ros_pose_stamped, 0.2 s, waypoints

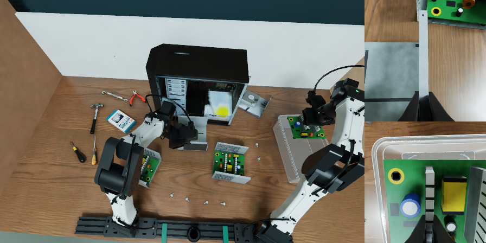R 431 -454 169, 21 2 -98, 5 -100 0, 6. L 346 43 90, 0 -65 -76, -100 0 1, 8. Camera 6 48 870, 50 3 -87, 6 -100 0
right_pose: {position: {x: 0.4310, y: -0.4545, z: 0.1688}, orientation: {x: -0.994, y: -0.025, z: -0.107, w: 0.005}}
right_gripper: {position: 0.0060}
left_pose: {position: {x: 0.3457, y: 0.0433, z: 0.0898}, orientation: {x: 0.666, y: -0.662, z: 0.240, w: 0.246}}
left_gripper: {position: 0.0080}

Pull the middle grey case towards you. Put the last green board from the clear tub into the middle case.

right_pose: {position: {x: 0.4309, y: -0.4546, z: 0.1678}, orientation: {x: -0.994, y: -0.025, z: -0.109, w: 0.004}}
right_gripper: {position: 0.0000}
left_pose: {position: {x: 0.3413, y: 0.0418, z: 0.0984}, orientation: {x: 0.746, y: -0.579, z: 0.259, w: 0.202}}
left_gripper: {position: 0.0025}
